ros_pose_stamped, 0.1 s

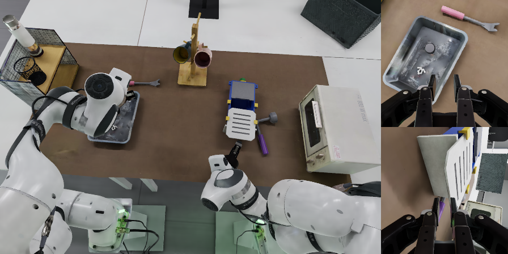R 320 -194 85, 82 -39 -43, 38 -18 90, 18. L 414 319 252, 40 18 -90, 43 -90 0, 30. Camera -40 12 1045, 41 1 -91, 6 -100 1
right_pose: {position: {x: 0.3200, y: -0.1941, z: 0.0855}, orientation: {x: 0.715, y: 0.450, z: 0.285, w: 0.453}}
right_gripper: {position: 0.0179}
left_pose: {position: {x: 0.4142, y: 0.3186, z: 0.2518}, orientation: {x: -0.950, y: -0.214, z: -0.221, w: 0.047}}
left_gripper: {position: 0.0298}

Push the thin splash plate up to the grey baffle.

right_pose: {position: {x: 0.3200, y: -0.1943, z: 0.0855}, orientation: {x: 0.714, y: 0.450, z: 0.286, w: 0.453}}
right_gripper: {position: 0.0164}
left_pose: {position: {x: 0.4144, y: 0.3186, z: 0.2519}, orientation: {x: -0.950, y: -0.214, z: -0.220, w: 0.047}}
left_gripper: {position: 0.0302}
